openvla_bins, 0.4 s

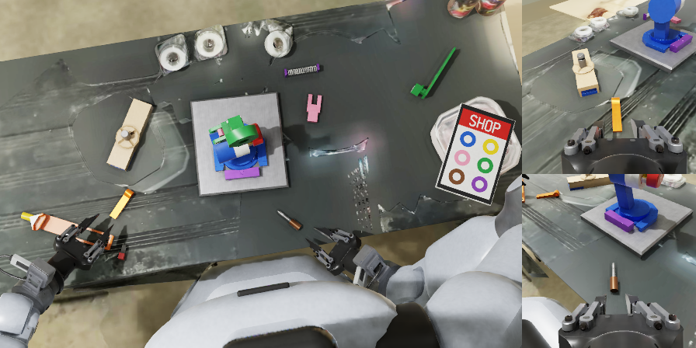R 112 132 1454, -56 -32 77, 62 -78 13, 29. L -338 104 1443, 42 -55 72, 82 57 -5, 38. Camera 1500, 0 -16 -99

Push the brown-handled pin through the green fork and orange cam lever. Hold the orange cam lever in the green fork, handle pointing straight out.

128 128 128 128 128 127 83 129 125 138 126 130 126 108
